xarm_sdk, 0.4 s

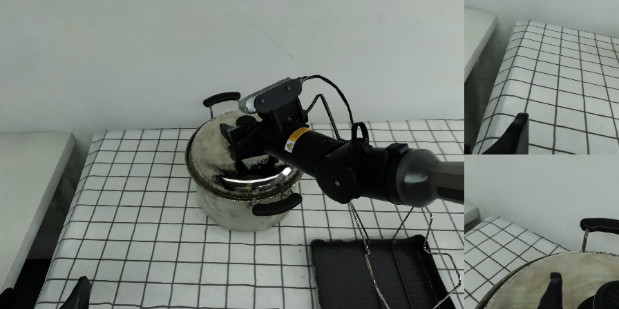R 443 26 194, 77 55 -31, 58 -81 -1, 70. L 177 294 143, 95 0 -30, 6 -98 17, 100. Camera 17 34 572, 68 3 -73, 0 -100 -4
right.set_servo_cartesian([443.5, 25.7, 194.1, -178.9, -72.0, 34.6])
right.set_gripper_position(597)
left.set_servo_cartesian([176.8, 293.5, 142.8, 151.0, -69.9, 30.8])
left.set_gripper_position(850)

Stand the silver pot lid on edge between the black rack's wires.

right.set_servo_cartesian([441.5, 25.1, 192.6, -179.5, -71.3, 35.4])
right.set_gripper_position(245)
